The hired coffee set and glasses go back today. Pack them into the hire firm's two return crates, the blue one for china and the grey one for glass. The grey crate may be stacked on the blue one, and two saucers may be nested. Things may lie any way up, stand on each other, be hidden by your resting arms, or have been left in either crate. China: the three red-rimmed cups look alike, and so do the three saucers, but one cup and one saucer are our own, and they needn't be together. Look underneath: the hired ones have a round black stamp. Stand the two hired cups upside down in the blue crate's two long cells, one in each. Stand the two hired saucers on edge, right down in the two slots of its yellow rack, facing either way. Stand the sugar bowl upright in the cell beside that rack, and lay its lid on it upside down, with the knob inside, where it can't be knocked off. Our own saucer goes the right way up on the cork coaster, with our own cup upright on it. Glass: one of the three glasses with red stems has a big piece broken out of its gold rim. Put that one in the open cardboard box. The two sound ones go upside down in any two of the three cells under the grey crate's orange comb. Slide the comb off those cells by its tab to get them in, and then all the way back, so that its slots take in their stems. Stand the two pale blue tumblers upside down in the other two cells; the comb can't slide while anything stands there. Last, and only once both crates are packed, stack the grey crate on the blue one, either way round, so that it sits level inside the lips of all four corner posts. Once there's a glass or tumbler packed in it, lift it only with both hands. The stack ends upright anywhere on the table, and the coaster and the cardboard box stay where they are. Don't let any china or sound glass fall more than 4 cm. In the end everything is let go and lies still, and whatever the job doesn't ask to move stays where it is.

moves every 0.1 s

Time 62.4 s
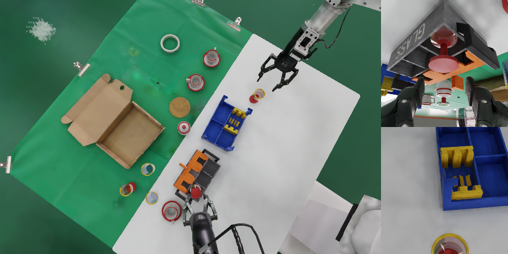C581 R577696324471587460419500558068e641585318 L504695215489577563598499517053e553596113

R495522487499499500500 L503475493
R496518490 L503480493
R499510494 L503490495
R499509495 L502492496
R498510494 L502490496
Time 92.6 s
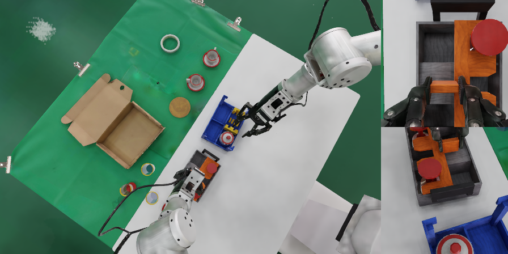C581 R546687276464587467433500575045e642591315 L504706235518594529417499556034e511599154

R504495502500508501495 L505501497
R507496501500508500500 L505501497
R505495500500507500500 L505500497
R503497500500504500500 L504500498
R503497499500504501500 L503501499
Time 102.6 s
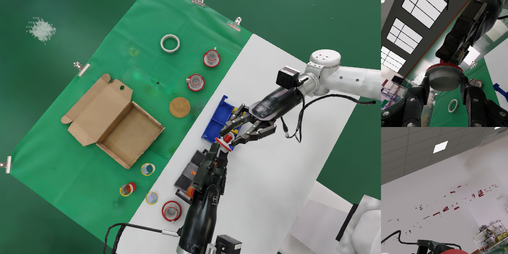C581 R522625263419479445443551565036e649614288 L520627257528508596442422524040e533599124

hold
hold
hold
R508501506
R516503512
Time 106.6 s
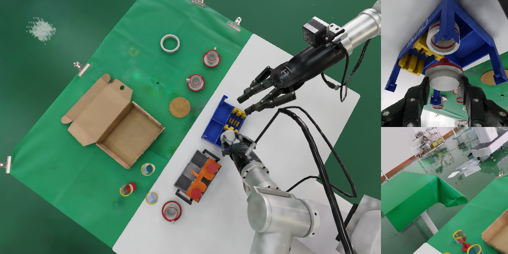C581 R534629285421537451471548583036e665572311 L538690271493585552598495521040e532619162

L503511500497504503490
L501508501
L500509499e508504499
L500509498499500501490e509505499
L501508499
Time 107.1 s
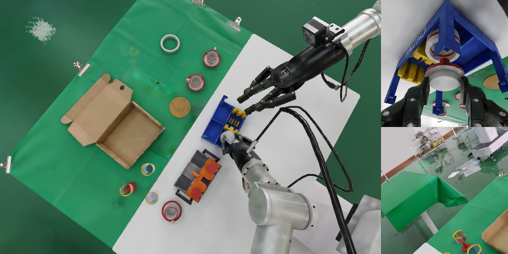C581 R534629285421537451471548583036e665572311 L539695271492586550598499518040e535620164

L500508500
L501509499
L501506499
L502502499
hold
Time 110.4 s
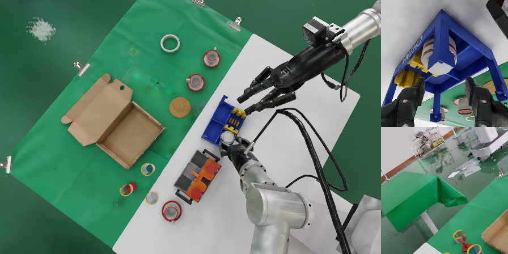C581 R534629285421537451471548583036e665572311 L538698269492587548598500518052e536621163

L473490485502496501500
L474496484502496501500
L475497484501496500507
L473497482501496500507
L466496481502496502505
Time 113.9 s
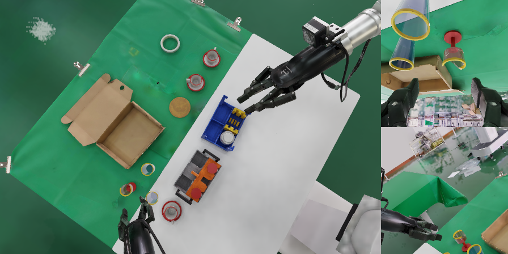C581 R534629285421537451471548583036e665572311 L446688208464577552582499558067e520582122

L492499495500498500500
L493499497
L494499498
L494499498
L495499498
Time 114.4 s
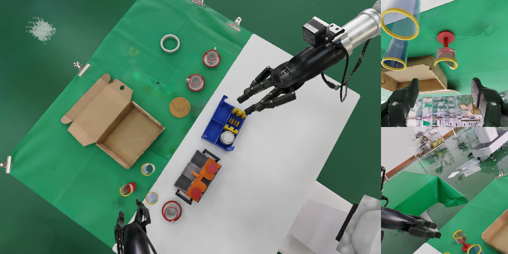C581 R534629285421537451471548583036e665572311 L443688206463577552581500559067e520583123

L498499500
hold
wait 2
L496506506501500501500
L493514511
L490521514
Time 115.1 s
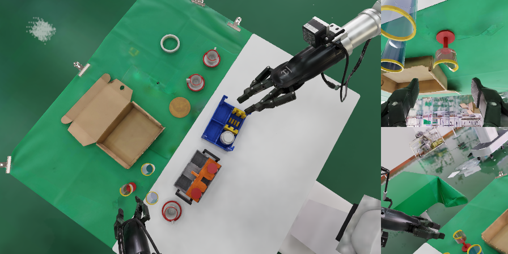C581 R534629285421537451471548583036e665572311 L441692209462577552581500559067e519587126

L486523516
L485523517
L486523515
L488519512
L490515510
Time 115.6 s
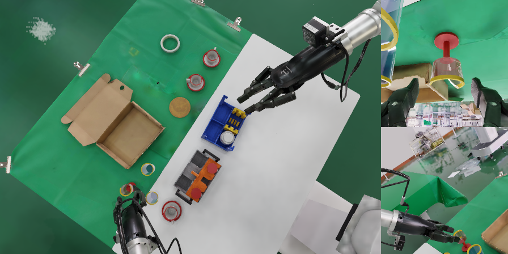C581 R534629285421537451471548583036e665572311 L436703217462576552581500559067e518598139

L491512508
L492511508
L495506504
L497501501
L498500499500499500465
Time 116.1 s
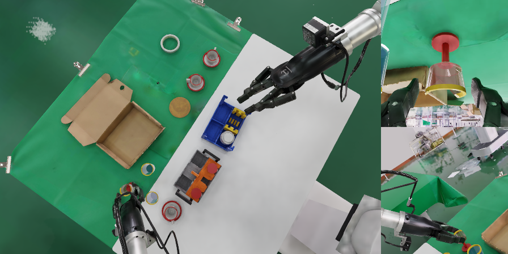C581 R534629285421537451471548583036e665572311 L433707219462576552581500559067e517601145

L499500500500499500465
L500500501500500500473
L500499501500500500486
L500500500500500500486
L500500500500500500486
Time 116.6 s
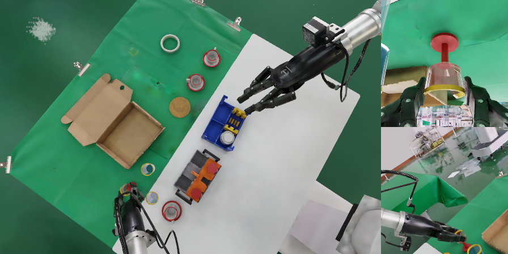C581 R534629285421537451471548583036e665572311 L433707220462576552580500559047e517601144

L499489499
L500479499
L499470504
L500467508
L500460518500500501490
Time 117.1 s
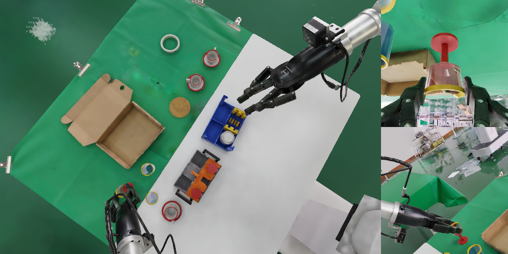C581 R534629285421537451471548583036e665572311 L433695220461577551579499561047e514594139

L500457526
L501469537
L499484538501500501490
L501492539
L501495525
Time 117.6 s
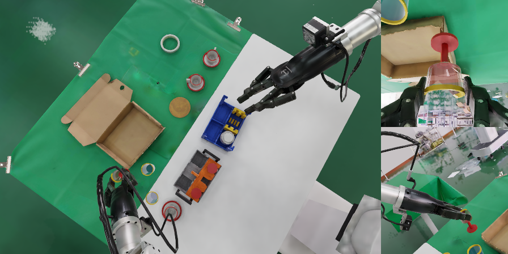C581 R534629285421537451471548583036e665572311 L433684236460576551578500562047e510592143

L499498523
L498503527499498500490
L500501540
L501500525
L499508519
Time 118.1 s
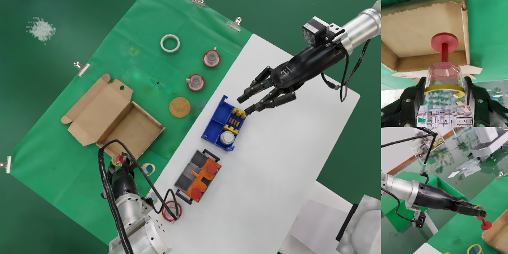C581 R534629285421537451471548583036e665572311 L432685250459576550578500563047e508595156

L497519521500499500490
L500521529
L499524518500499500490
L498525509
L500524503
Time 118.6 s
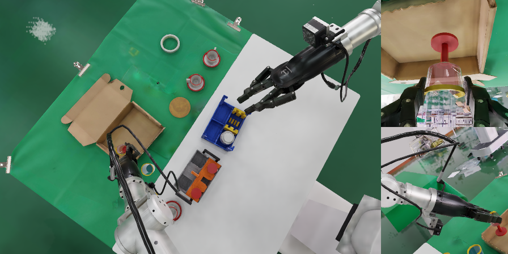C581 R534629285421537451471548583036e665572311 L431695260459576551577499564047e509600168

L500520500
L500517499
L500514498
L500511498
L500508499
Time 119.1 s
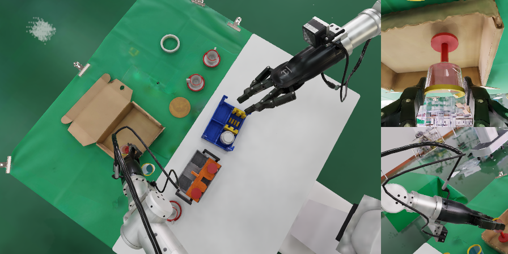C581 R534629285421537451471548583036e665572311 L431702259459576550577500564047e511602173

L500508500
L501508500
L500508500
L500506500
L500503499
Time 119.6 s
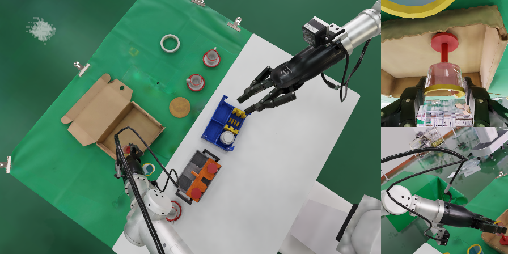C581 R534629285421537451471548583036e665572311 L431706260459576550577499564047e512603176

hold
hold
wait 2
L500500500500499500514
L500500500500499500514
L501500501499501500511
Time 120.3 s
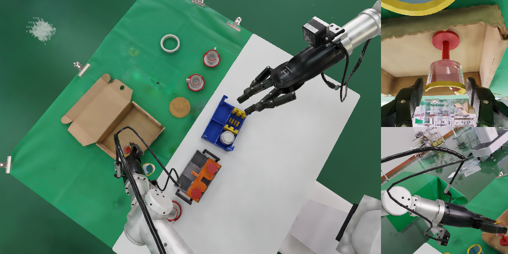C581 R534629285421537451471548583036e665572311 L431706260459576550577499564057e512603176

L500501499499500500505
hold
hold
hold
L501491501
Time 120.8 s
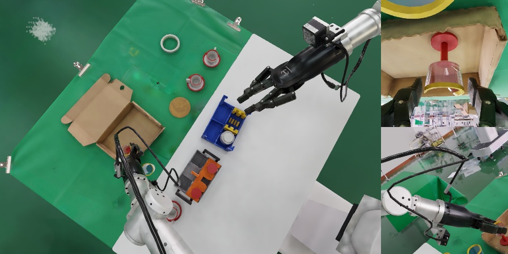C581 R534629285421537451471548583036e665572311 L431705259458576549576500565059e512603175

L501482501
L503476498500500500500
L506474495500498499500
L517481489499494498507
L526487483498490497507
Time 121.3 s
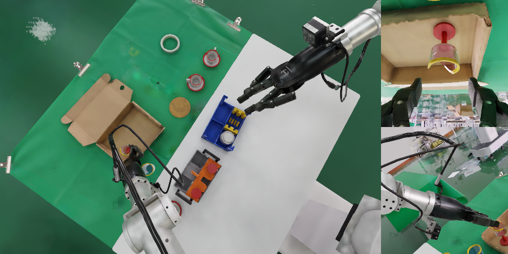C581 R534629285421537451471548583036e665572311 L436695255456578545571499571061e511601165

L522494490499494497505
L521494490499494497507
L523494481498489496506
L526494484498490496505
L526494483498490497505
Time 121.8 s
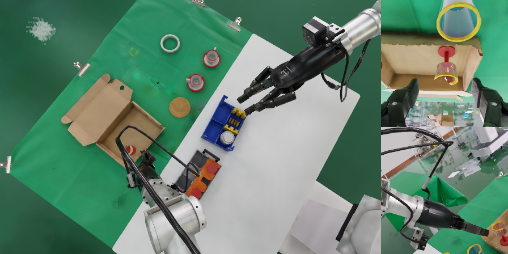C581 R534629285421537451471548583036e665572311 L448692247455582534558497582068e514604159

L527493480498489498505
L526494483498490497500
L522495486498492498500
L517494488499493499500
L517497491500494498500
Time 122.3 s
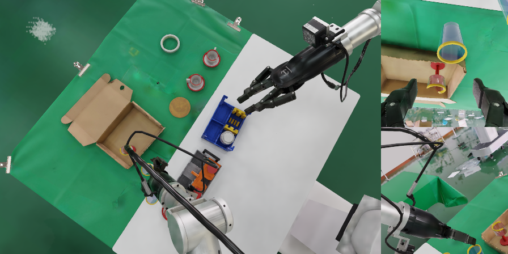C581 R534629285421537451471548583036e665572311 L459690239453585524544498590071e517606156

L511497492499495499500
L509497494499496499500
L506498497500497500500
L504498497500497500500
L506499496
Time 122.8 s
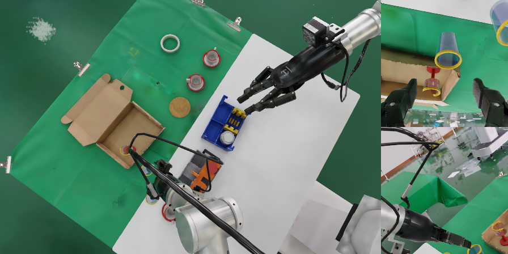C581 R534629285421537451471548583036e665572311 L464689236453586520538499592071e518608157

L505498496500497500500
L504498494500496500500
L505498496500497499500
L503498498
hold
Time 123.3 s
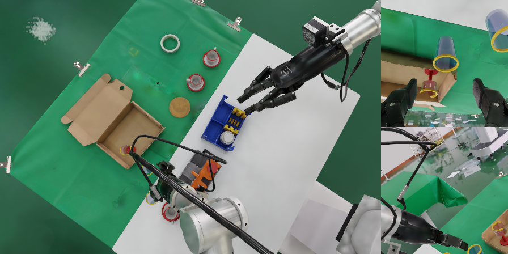C581 R534629285421537451471548583036e665572311 L466688235453586518535499594071e519608156

hold
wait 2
L499500498500504500500
L498500497500508500500
L494502492499512501500
L493503492499516501500
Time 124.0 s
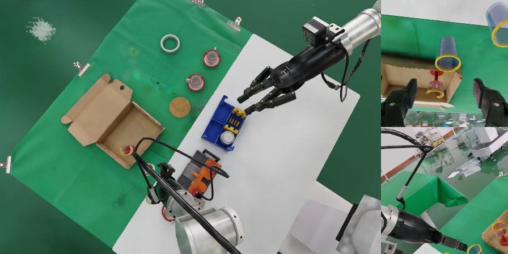C581 R534629285421537451471548583036e665572311 L465689234456586525548499587071e518606151

L488516496499512500500
L483527501500508500500
L489520500500504500500
L489520501
L487527508
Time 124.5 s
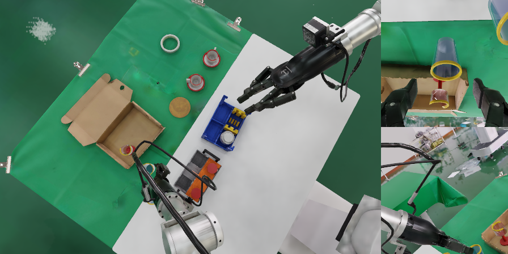C581 R534629285421537451471548583036e665572311 L459699236459586530558499582071e518605150

L491520504
L491516502
L490518505
L491519504
L491517503
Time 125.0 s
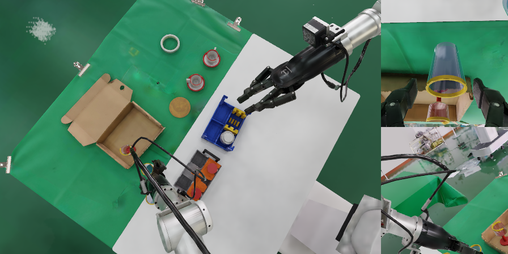C581 R534629285421537451471548583036e665572311 L455708239459586530558499582071e518607156

L494510501
L498503499
L499500500499500500466
L499500500500500500466
L499500500500500500474
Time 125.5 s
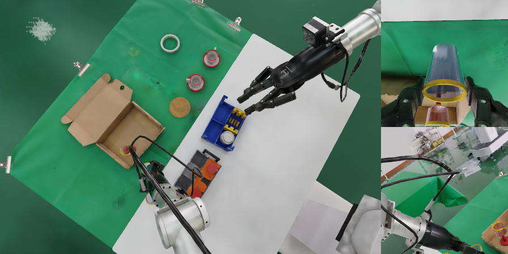C581 R534629285421537451471548583036e665572311 L454710239459586530557499582051e518608158

L499501498500500500486
L499501498499500500486
L499500498499500500486
R505505501497501498500 L500490499
R510510502494502496500 L501479500
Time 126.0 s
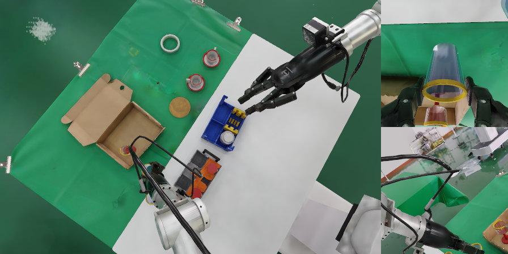C581 R536631285421536450473551581036e666572311 L454708238460587528557500582051e518607157

R517518505491503494511 L504473505505498499490
R521523506488504492511 L508473509509496497490
R524527507486505491515 L516481509511494494490
R525528506485505491509 L520485510514493492490
R516518504491503495505 L513492507509496495490
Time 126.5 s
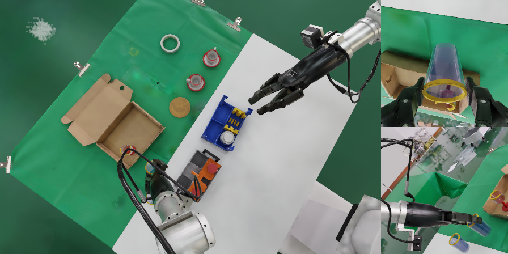C581 R546642287423536448486571569053e667575309 L461699241465585539549481585051e519605148

R514516504492503495508 L512493505509495495490
R518519505489503493507 L519489511514493492490
R517519505490503494508 L523488510515492491490
R511513505494503496505 L522488509514492490490
R505506503497502498500 L523488510514493489490
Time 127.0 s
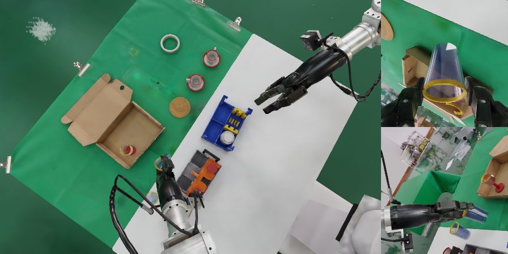C581 R553649289423535446495581559063e667578308 L472694246472579555532454583051e524605140

R502503501e501506497 L521487509514493490490
Re501506497 L522488509514493489490
L523489509513493488490
L521488509512494488490
L522487510513494487490
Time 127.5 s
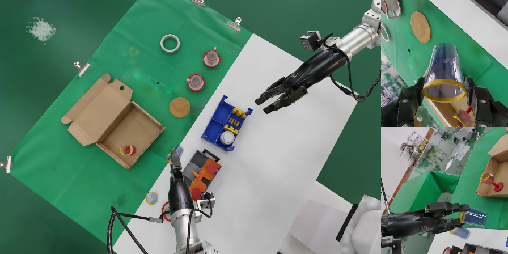C581 R554649289423534446496581558063e667580307 L484688252481569570509430571051e528603132

L520488508512494487490
L522491507511495486490
L521491507511495486490
L521491507511495486490
L521491507510495485490
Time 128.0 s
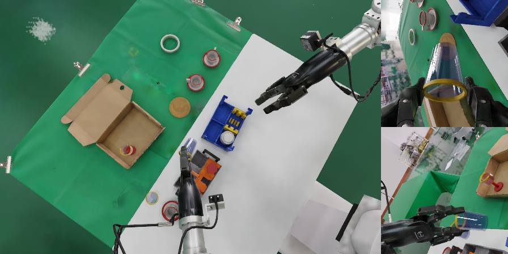C581 R554649289423534446496581558063e667580307 L495682256490557581485418556051e531602128

L521491509510496484490
L521489509510497484490
L520489509510496483490
L521489509510497483490
L522490509509498483490
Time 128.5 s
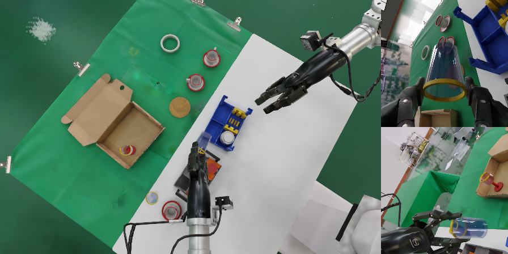C581 R554649289423534446496581558063e667580307 L509676261502542591454419538051e540609130

L521490509509498483490
L521489509509499483490
L521489509508499483490
L521489510508500482490
L523488510508501482490
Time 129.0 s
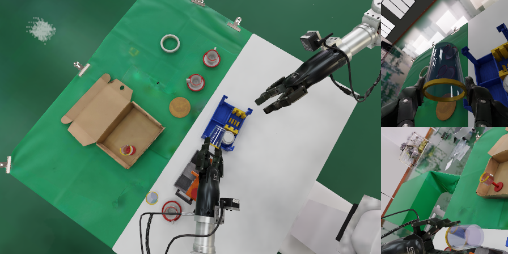C581 R554649289423534446496581558063e667580307 L521670266513525596430434526051e545615135

L520489510507501482490
L521488510507502482490
L522488510506502482490
L522488510506503483490
L520489510506503485490
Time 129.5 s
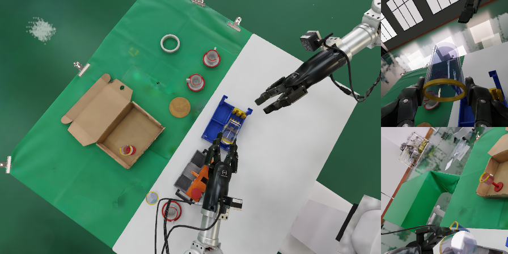C581 R554649289423534446496581558063e667580307 L532664270522509597413456524051e546619143

L512493508504502489490
L510494506503502491490
L510493505503502491490
L510493505503502492490
L507494505502501494490
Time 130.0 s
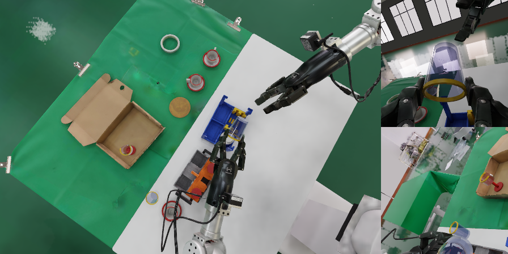C581 R554649289423534446496581558063e667580307 L538662272526500597408470525051e546621148

L505495505502501495490
L506494504502501495490
L506495504502501495490
L507494504502502495490
L504496503502501497490
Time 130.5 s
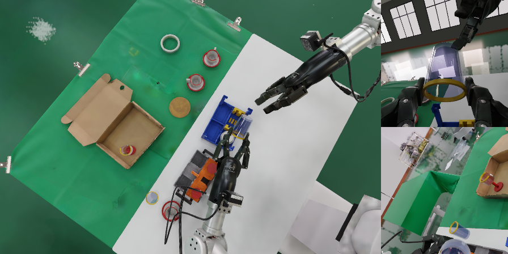C581 R554649289423534446496581558063e667580307 L541661273528496596406477526051e546622151

L500496502
L499498502
L499497502
L499497502
L499497501
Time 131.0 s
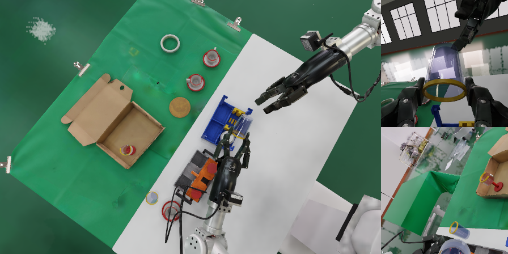C581 R554649289423534446496581558063e667580307 L541660273528495596406477526051e546622152

L499497501
hold
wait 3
R493503495
R486506490
R481506486
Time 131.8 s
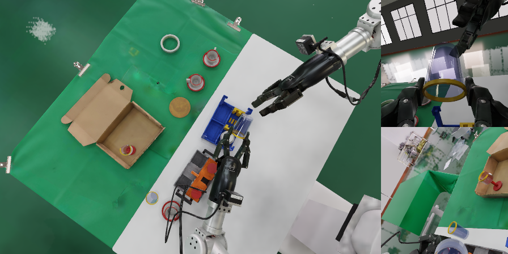C581 R551651287423535447496581558063e666582306 L541660274528495596406477526051e546622152

R479507485500499501500
R481506486
R483504489
R490502493
R496499497
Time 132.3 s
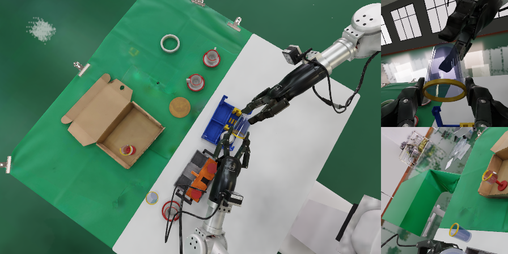C581 R543655281423534446495581558063e663588305 L541660274528495596406477526051e546622152

R499499499500499501464
R499499499500499501464
R499500500500500500474
R500500500500500500487
R500500500500500500486
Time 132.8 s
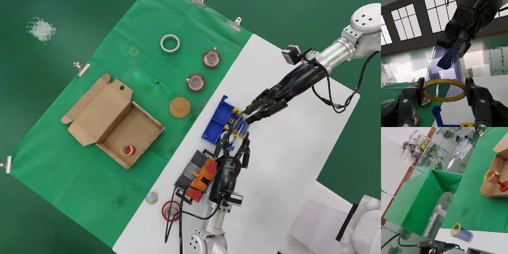C581 R543654281423534446494581558041e663589305 L541660274528495596406477526051e546622152

R500500500500500500487
L501500500500500500522
L501500500500500500522
L500501500500500500518
L500502499499500500507
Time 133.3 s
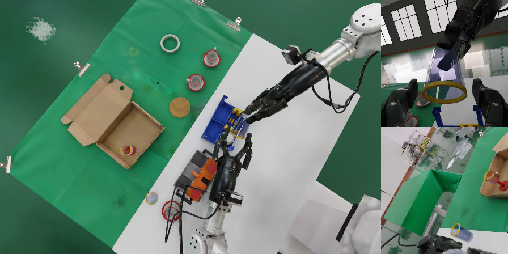C581 R543655281423534446495581558041e663589305 L541660274528494596406477526070e546622152

hold
hold
hold
L497502489
L494502479
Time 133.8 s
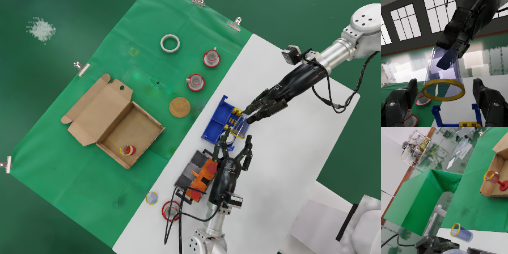C581 R543655281423534446495581558041e662589306 L540660271528495596406477526071e546622150

L490503473
L489502471
R497502498503498500490 L484505473495499499500
R495505495506496501490 L479507475490498499500
R490507490510494501490 L475506478487498499500
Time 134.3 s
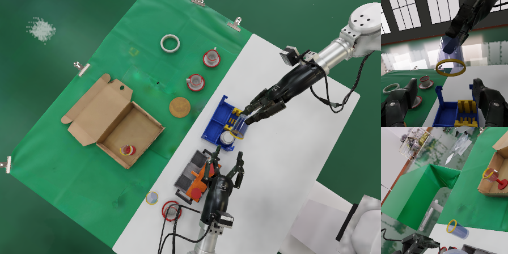C581 R542657280425538445492577564041e661589306 L532663258526504596405482527071e544617141

R488508487512492501490 L474507479485499499500
R490502490508494502490 L482504486489499500500
R489504490508494502490 L482504487489499500500
R488509488512491502490 L478507483486498499500
R489503489509493502490 L480504486489499500500
